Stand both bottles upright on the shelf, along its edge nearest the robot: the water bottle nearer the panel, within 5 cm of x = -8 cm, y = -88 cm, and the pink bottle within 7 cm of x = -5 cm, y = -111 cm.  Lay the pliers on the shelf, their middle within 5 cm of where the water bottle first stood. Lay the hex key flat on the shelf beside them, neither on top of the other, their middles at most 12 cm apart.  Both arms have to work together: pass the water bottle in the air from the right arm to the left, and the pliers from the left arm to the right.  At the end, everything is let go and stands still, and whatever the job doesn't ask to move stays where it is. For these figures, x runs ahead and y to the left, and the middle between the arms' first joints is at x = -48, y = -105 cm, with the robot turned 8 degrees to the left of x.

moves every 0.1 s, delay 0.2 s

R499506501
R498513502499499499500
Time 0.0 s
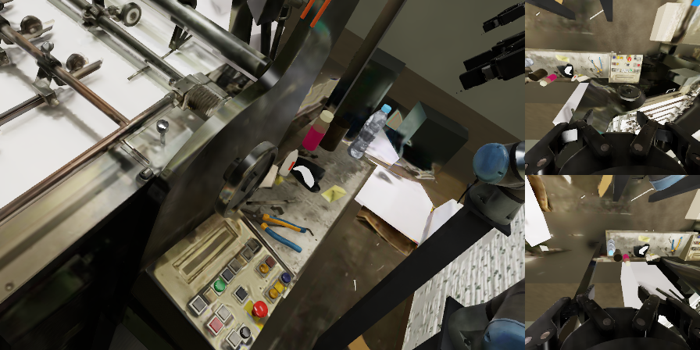C538 R688536535459588525448499415087 L591535378457586527449501414087

R495529505498499497494
R492541507498498495494
R490556509497497494492
R489562510497497494500
R488566511496497493494
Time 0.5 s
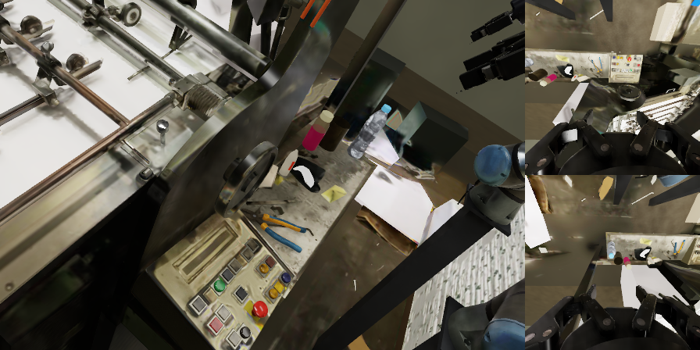C538 R685549537463590522450500414081 L591535378457586527449501414087

R488566511496497493500
R488566510496497493494
R489566510496497493500
R488566510496497493495
R488566511496496493500
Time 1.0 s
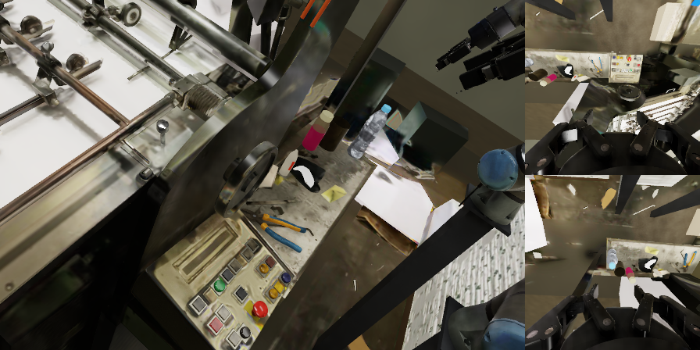C538 R680580542472595515454500411072 L591535378457586527449501414087

R489560509497497494500
R491553508497497495500
R494538505498498496500
R496526504499499497500
R498511501
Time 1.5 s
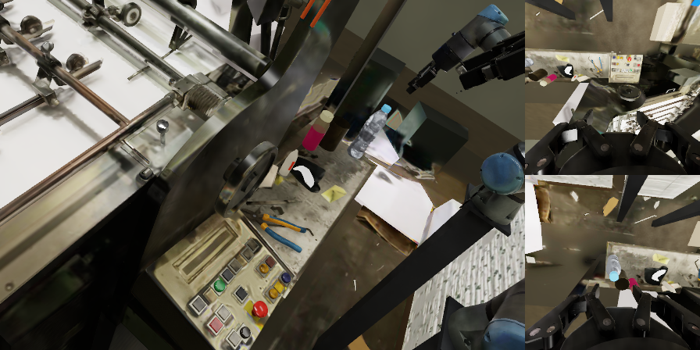C538 R675605547480598509458500409069 L591535378457586527449501414087

R499505500
hold
hold
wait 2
R498507501500500500482
R497514502500500500482
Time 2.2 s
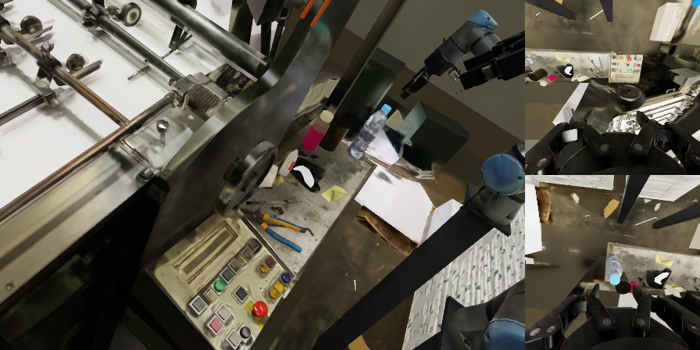C538 R675608547481598509458500409069 L591535378457586527449501414087

R494530503499500500482
R492540503
R492542503 L502504505501502500500
R493535503 L505508510501503501500
R496521502 L511520523503508501500
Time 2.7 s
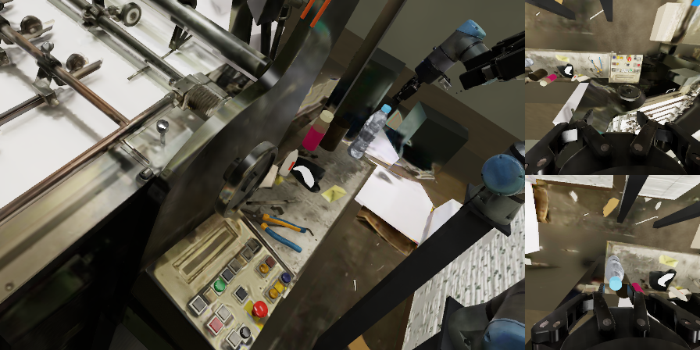C538 R672621548481598508458500409050 L591535378457586527449502414087

R497512501 L516527532504511502500
R499503500500500500489 L521537543506515502500
R500502500500500500489 L524541548506517503500
R500501500500500500460 L525545551507518503500
R500500500500500500461 L526544551507518503500
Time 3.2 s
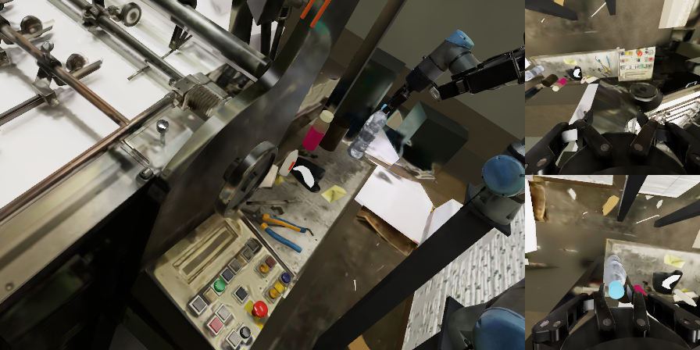C538 R671627549481598508458500409039 L598548393461583540434505425087

R500500500500500500463 L526544551507518503500
R500500500500500500469 L526544551506518503500
R500493500500500500469 L526545551506518503500
R500487500500500500469 L526545551506518503500
R498473497 L526545551506518503500
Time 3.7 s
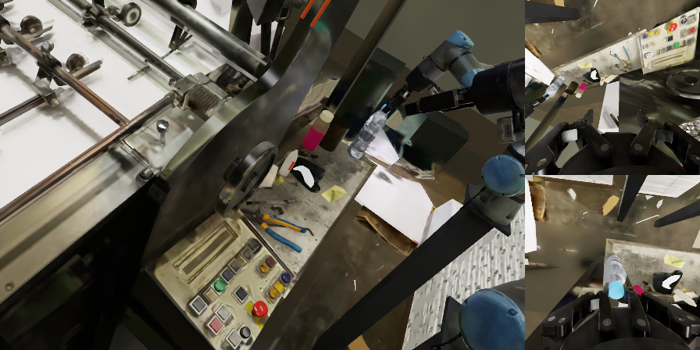C538 R671627548481598508458499409031 L610568417471575559415508448087

R496465493 L526545551506518503500
R489463480 L526545551507518503500
R483469469 L526546551507518503500
R475480453 L526545550506518503500
R472488445 L526545550506518502500
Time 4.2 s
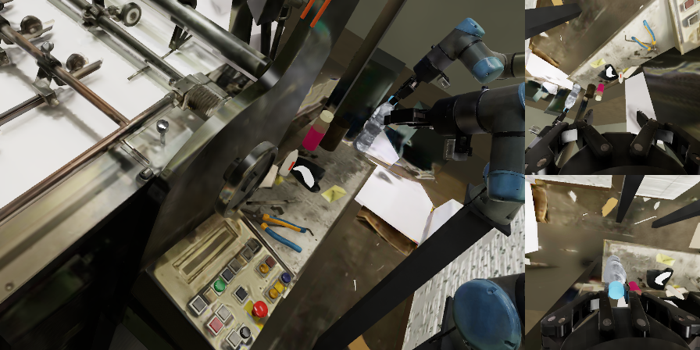C538 R668614542481598508458499409031 L621589441487567573404508475087

R470495439 L526545550506518502500
R470497439 L526545551507518503500
R469497439 L526545551506518503500
R469496439 L526545551506518503500
R472496445 L523540546506516503500
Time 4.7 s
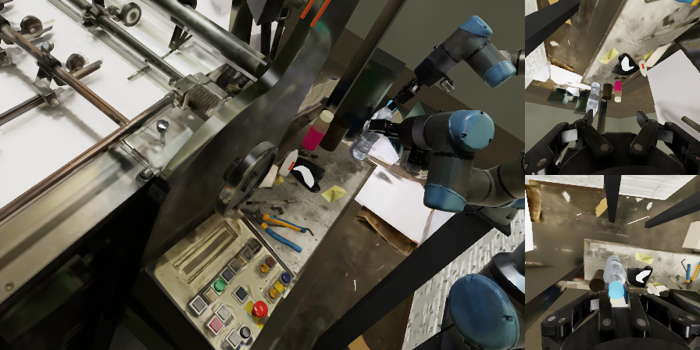C538 R655611515481598508458500409031 L633609464506559581400505504087

R475496451 L522536541506514503500
R482498466 L515525528504510502500
R487498477 L511518520502507501500
R494499491 L504508508501503500500
R497498496 L502504504
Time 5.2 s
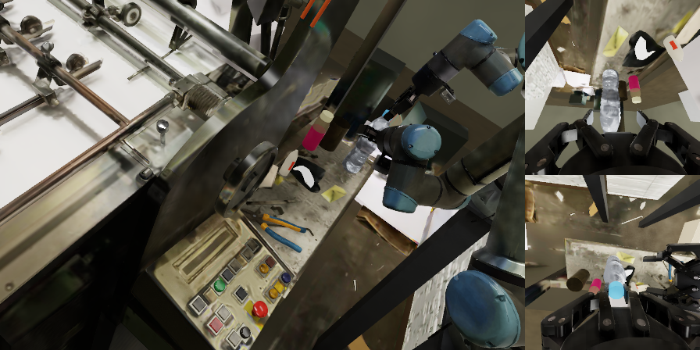C538 R645610495481598508458500409031 L641623480520553582403500524087

R499498501
hold
hold
hold
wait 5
L501502504
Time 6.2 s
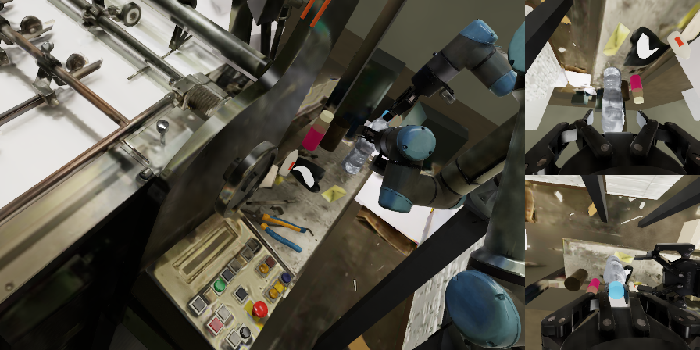C538 R644609494481598508458500409031 L642625481521553582403500525087

L502505508
L505511517
L507515523
L508518528
L508519528
L506515522
L505510515
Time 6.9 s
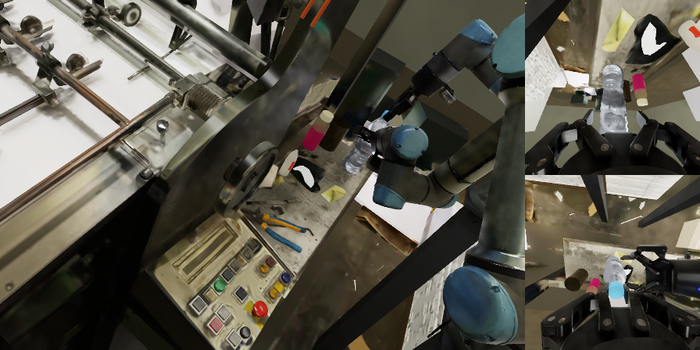C538 R644609494481598508458500409031 L645631492521553582403500525087

L502504506500500500460
L501502503500500500460
L499501500500500500460
L499500500500500500460
L499500500500500500460
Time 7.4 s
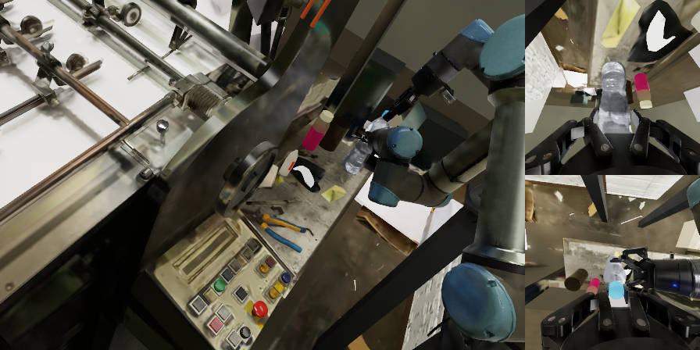C538 R644609494481598508458500409031 L646634496521553582403500525059

L499500500500500500460
R500501500500500500540 L499500500500500500460
R500501500500500500540
R501494499500500500540
R503487499500500500533
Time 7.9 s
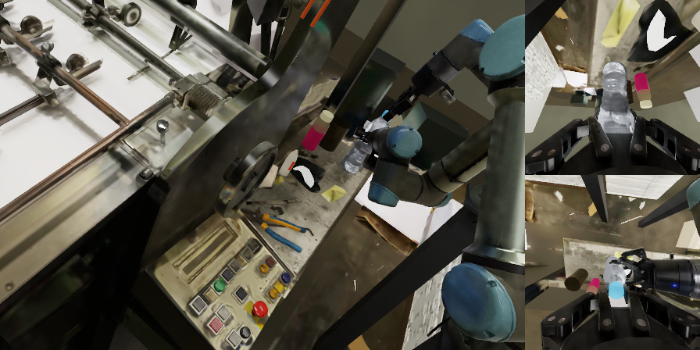C538 R644609494481598508458500409041 L646634496521553582403500525058

R501480504500500500520
R498480511500500500507
R490492526 L497501493
R483504538 L494502486
R475522551 L485504468
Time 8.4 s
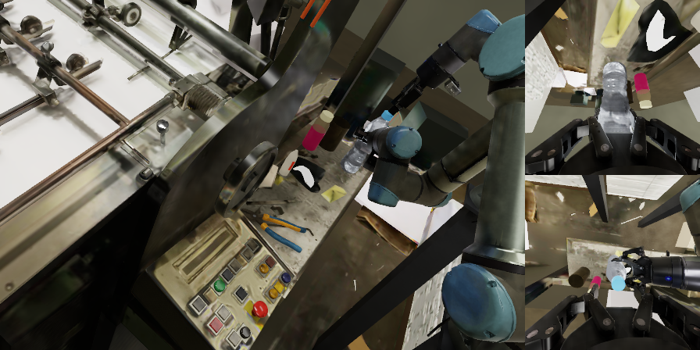C538 R644602498481598508458500409074 L645634495521553582403500525058

R471531556 L479505456
R470540557 L472506444
R471542555 L470506440
R476542547 L468507437
R480541540 L469507437
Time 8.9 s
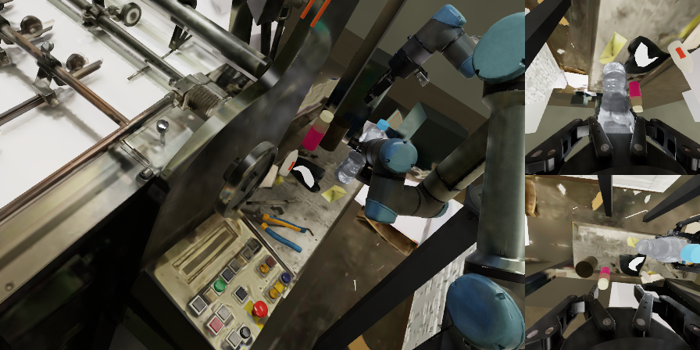C538 R631616522481598509458500409074 L636636476521553582403500525058

R487532525 L472510442
R492524516 L474512446
R497512506 L481520461
R499506503 L487526473
L495527489
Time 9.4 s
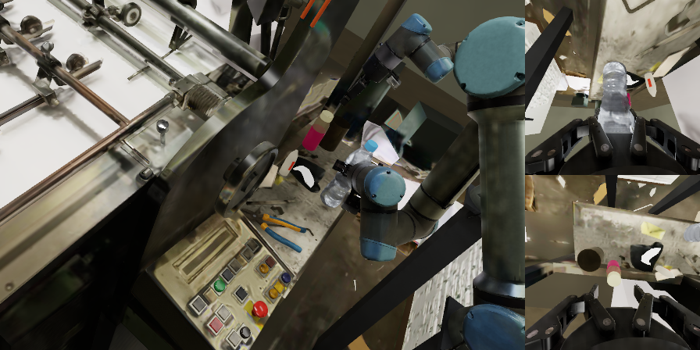C538 R625629534481598508458500409074 L623641450521553582403500525058

L498523495
L501513500
L501508500
L500502501500500500530
L500501501500500500530
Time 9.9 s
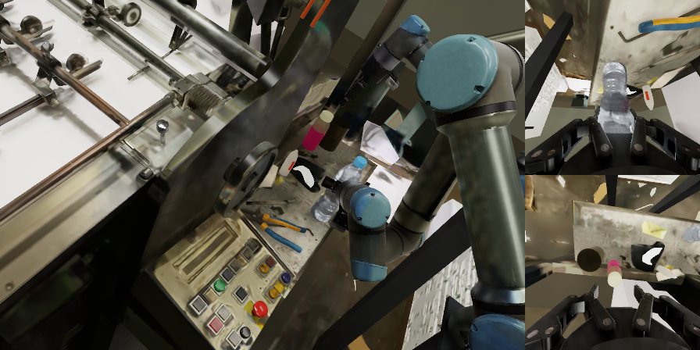C538 R625629534481598508458500409074 L622650447521553582403500525058

L500500500500500500530
L500500500500500500523
L500500500500500500510
hold
hold
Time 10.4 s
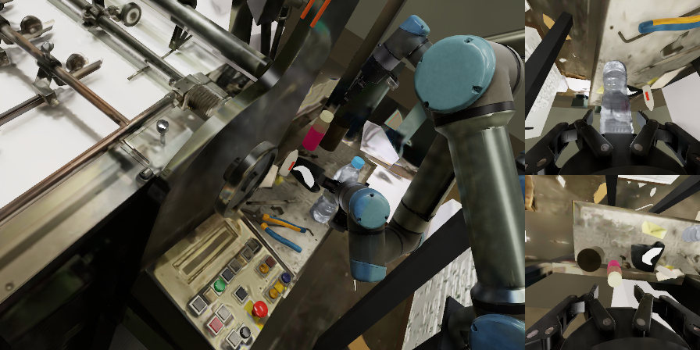C538 R625629534481598508458500409074 L622650447521553582403500525088

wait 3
R498507500500500500491 L499496494
R496514501500500500491 L497492488
R492532503500500500489 L492484476499498500500
R490543504 L488480469498495499500
R490545504 L481480466495488497500
R492538503 L477483469492482495500
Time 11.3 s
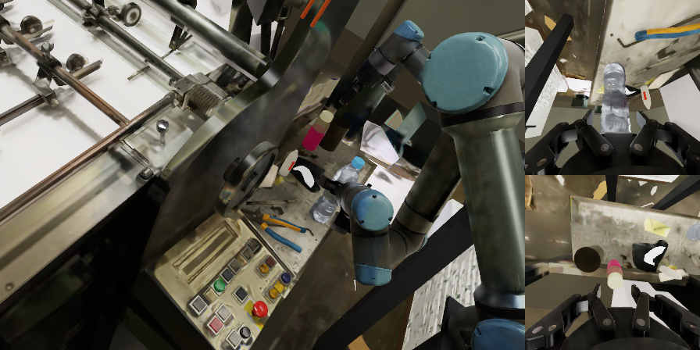C538 R622639535481598508458500409062 L619646440520554582403501523088

R495523501 L472491478488473494500
R497514500 L471496484487469493500
R498504499500500500490 L471500489486466492495
R499502500500500500490 L471500488486466492495
R499500499500500500460 L473504489486465492494
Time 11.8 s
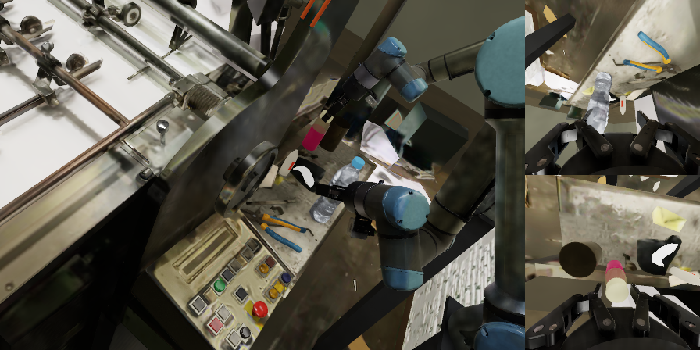C538 R620649536481598508458500409061 L607642430493567574402511481088

R500500499500500500460 L474507489486466492500
R500500499500500500460 L478514489486466492500
R500500499500500500460 L479517490486466492500
R500493499500500500460 L482522491486465492500
R500486499500500500460 L482522491486465492500
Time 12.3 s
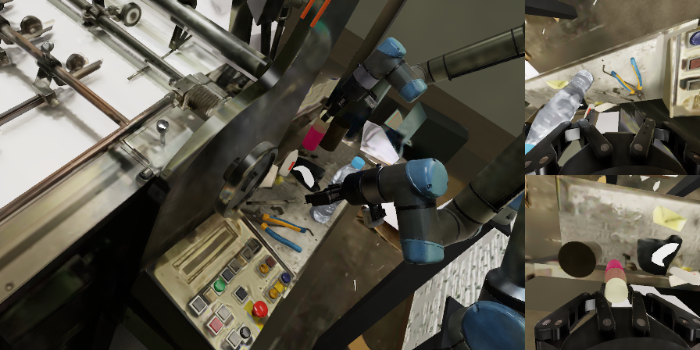C538 R620649536481598508458500409043 L596647424470584545429512430082

R503470496 L485520492487469492500
R504461494 L486518493489473493500
R515462482 L491512496492481495500
R524471472 L493509497495487498500
R538488457 L497504498497494499500
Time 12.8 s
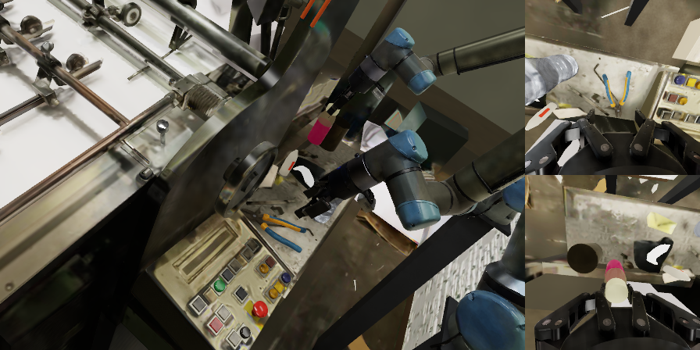C538 R622638534481598508458499409043 L589656421467594512470502405082

R543499450
R549509444
R548508445
R545508450
R540507455
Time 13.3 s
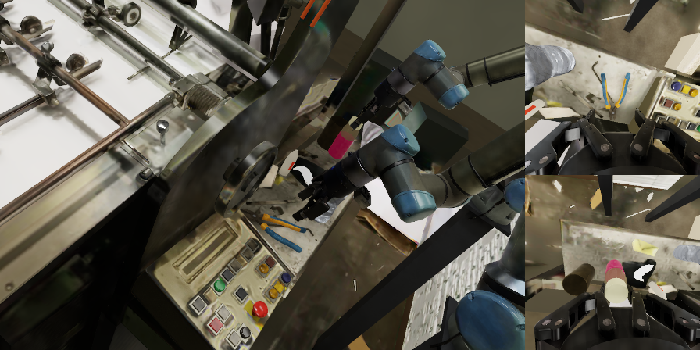C538 R642637512481598508458499409043 L589657420467594508475499403082

R528505468
R519504477
R507501491
R503500496
hold
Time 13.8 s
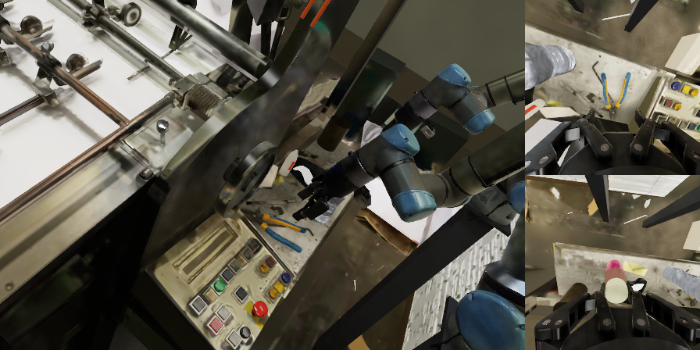C538 R654640497481598508458499409043 L589657420467594508475500403082

hold
R500504500 L498505501
R500508500 L496511501
R500517500 L492526501500502500500
R501522499 L489536501
R501522499 L487544501500503500500
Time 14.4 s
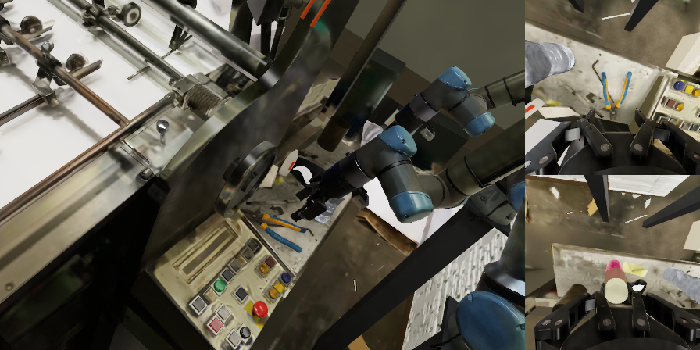C538 R654642498481598508458500409043 L587661421467594509474500403082

R501517499 L487543502
R501510500 L489536501
R501507499 L491528501
R501503499500500500524 L495517500
R501502499500500500524 L498511500
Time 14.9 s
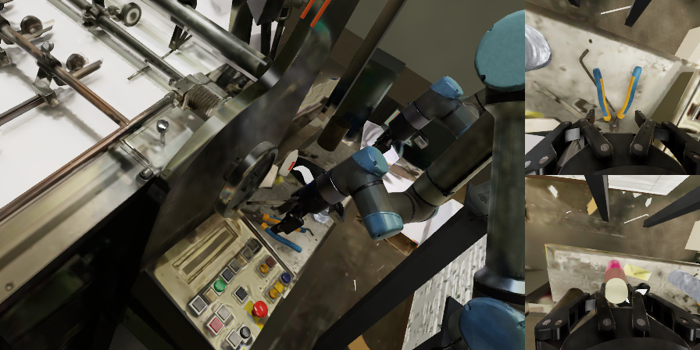C538 R654649498481598508458500409043 L582678422467594510472500404082

R502496499500500500524 L500504500500500500493
R503491499500500499516 L500502500500500500493
R504477498 L500501499500500500460
R505468498 L500502499499500500460
R501457500499501498500 L500502499499501500460
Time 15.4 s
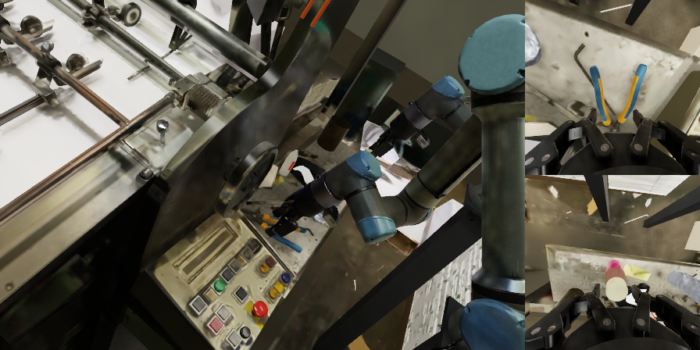C538 R655646497482598508458500409067 L581680422467594510472500404075

R498453503497501496500 L501502499499501500460
R490450509496503492493 L501501499500500500460
R486451512494503490493 L501501499500500500460
R481454512494504489491 L503495498500500500460
R480455510493504489500 L505488497
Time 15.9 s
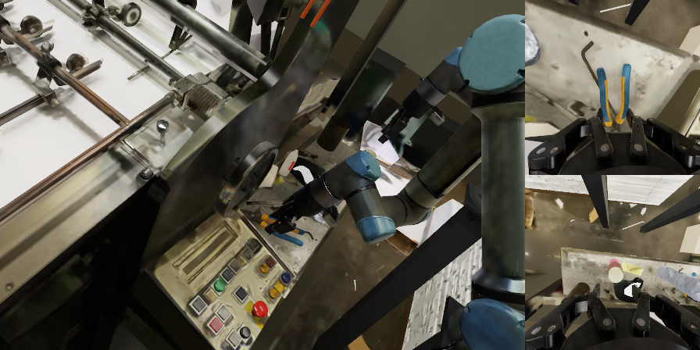C538 R653625499490599504455499410060 L581680422467594510472500404050

R477461500494504489495 L510470496
R475465491493504488500 L513458495
R473472476493504488495 L515442494500502500490
R471474469493504488500 L515435494500504500490
R470478463494504488495 L514429495500506500490
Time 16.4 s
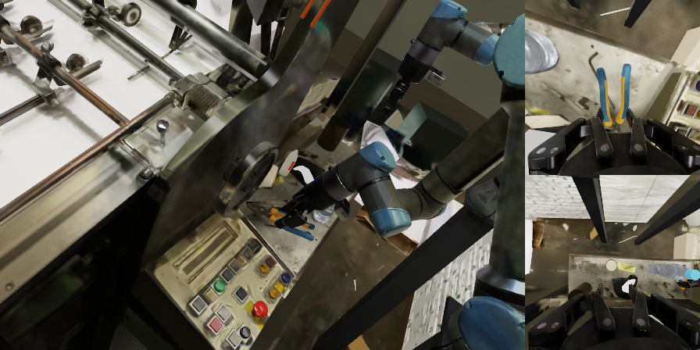C538 R642607498508599493450499414055 L585666420467594510471500404050

R470478462493504489500 L513429495500506500490
R473481465494504490500 L515432498500506500490
R476482469494503491500 L518433502500506500490
R483488478496502493500 L527438510500507500490
R488492485497502495500 L531440517500507500490
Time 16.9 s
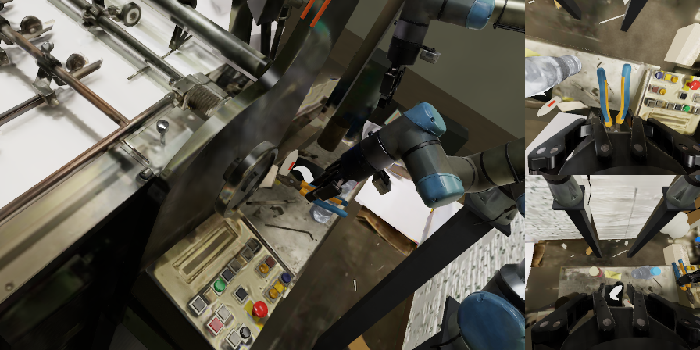C538 R630597482524596483444499417049 L592634419468594513463500407050

R495498493 L538449525500507500490
R497500497 L539455530500506500490
L543470539500506500490
L544480545500506500490
L546492551500506501490
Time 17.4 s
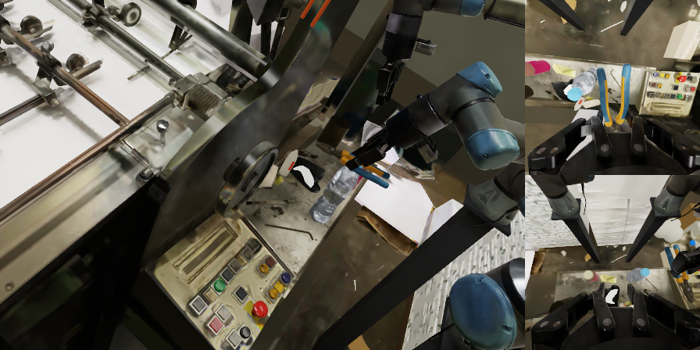C538 R627594479528594480443500418049 L608612430470594516453500411050

L546497554500506501490
L546501555500506500490
L546501556500507500490
L542501550500506500490
L538501545499505500490
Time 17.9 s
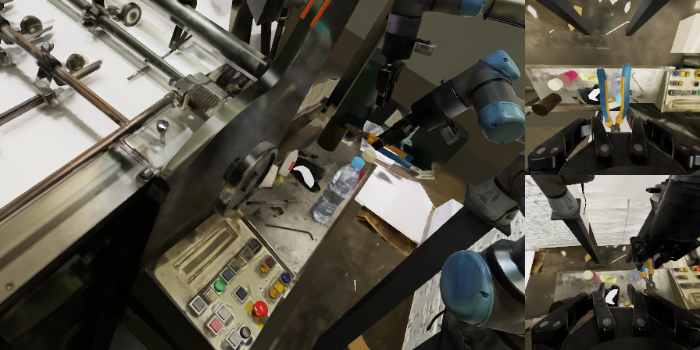C538 R626595479528594480443500418049 L629609455472594519445501416050

L526501530499503500490
L518501521
L508501509
L503500505
hold
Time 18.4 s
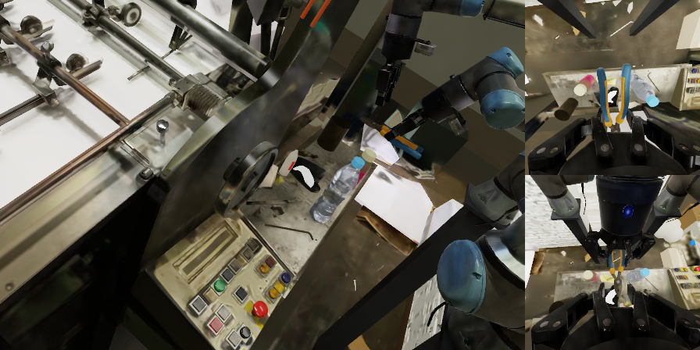C538 R626595479528594480443500418049 L641609469473594520441500419050

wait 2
R501506499500499500493
R502512498500498500493
R505526496500498500494
R506535494500498500500
R508536494
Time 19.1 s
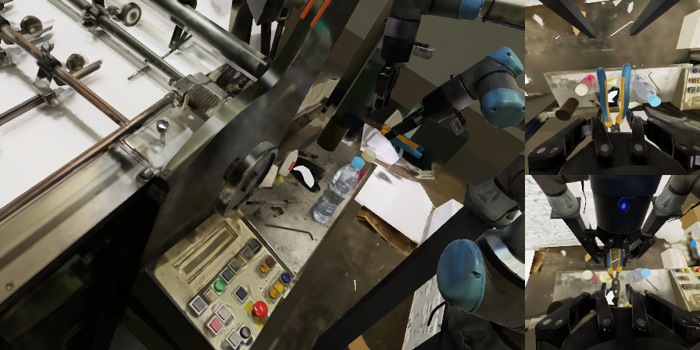C538 R627599478528594481444500417042 L641609469473594520441500419050

R507529495
R505517497
R503510498
R501503499500499500490
R501501500500499500490
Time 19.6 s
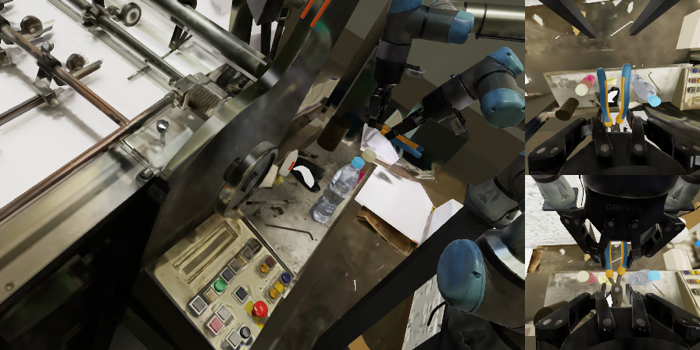C538 R630610476528594481445500416042 L641609469473594520441500419050

R500500500500499500460
R500500501500500500467
R500500501500500500469
R500500501500500500475
R500500501500500500475
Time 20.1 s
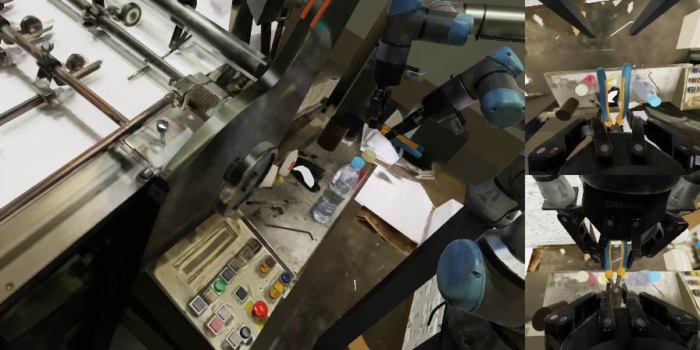C538 R630611475529594481446500416024 L641609469473594520441500419050

R500500501500500500475
L500500500500501500521
L500501500500501500521
L502494498500500500520
L504489496500500500515
L500480489500498499500
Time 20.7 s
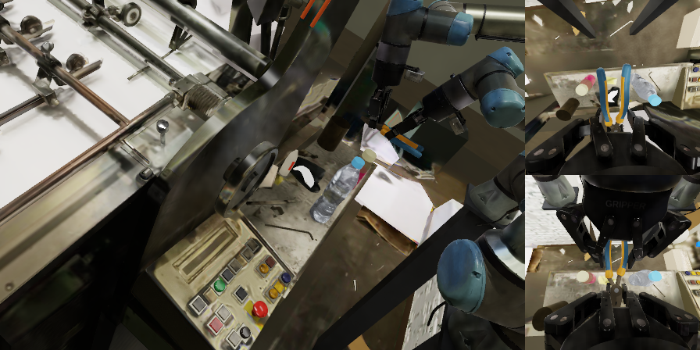C538 R630611476529594481446500416024 L641609469473594520440500420068

L494478484500497499500
R504502507500502500490 L479483472500492497493
R507504514500504500490 L469491465499490496493
R517509531500510500490 L456503457499487494489
R523512543501514500490 L451509456498486494495
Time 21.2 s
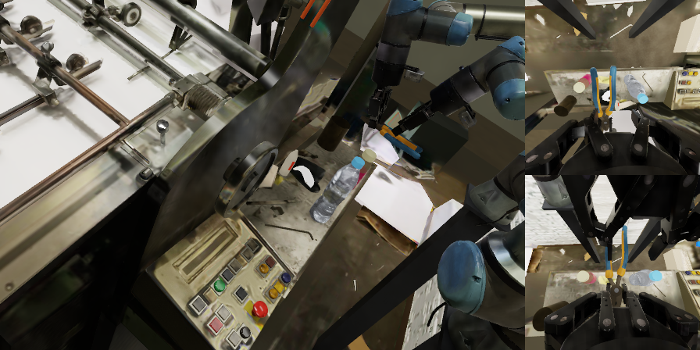C538 R631612478528594480444500417024 L635602460474595517447501415063

R531517557500518500490 L446514454499485494492
R532518561500518500490 L447514454498486495500
R534519564500519500490 L451520456499486494493
R533519563500519500490 L456526459498486494500
R534519563500520500490 L465541465499485494493
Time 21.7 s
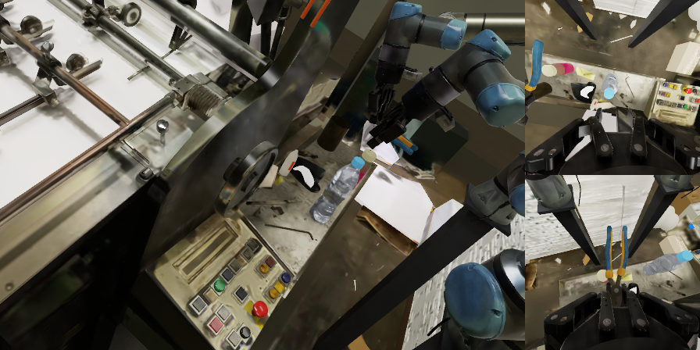C538 R645620505522594473423500436024 L610608437480598509470503405053

R533519564500520500490 L471550469498485494500
R533521563500520500490 L480561476498485494492
R532523562500519500490 L485564481498486494500
R531531557500520500490 L494570489498486494493
R528538552500519500490 L498571494499485494500
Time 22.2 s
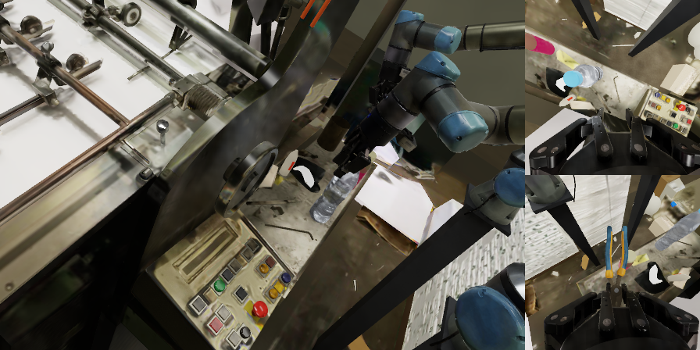C538 R658629532514594468408500460024 L599630426487599503491502400044

R523551542500518500490 L502565499499486495500
R518559534500515500490 L502558499499488495500
R511568520500510500490 L502541500499492496500
R507570511500506500490 L501528500499495497500
R503569503 L501512501
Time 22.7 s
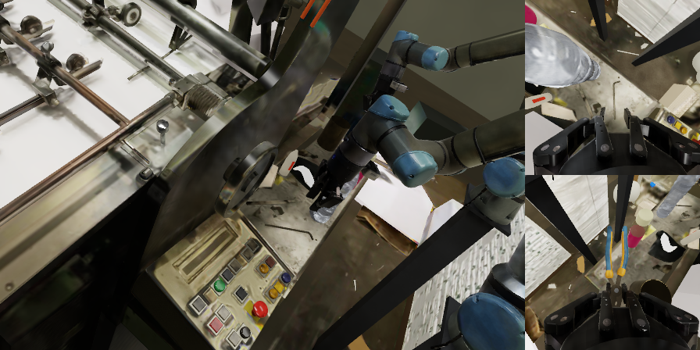C538 R668652551505594467401500485024 L599658425494600500511500401041

R501564501 L501505500
R500549499
R500535498
R500518499
R500510500
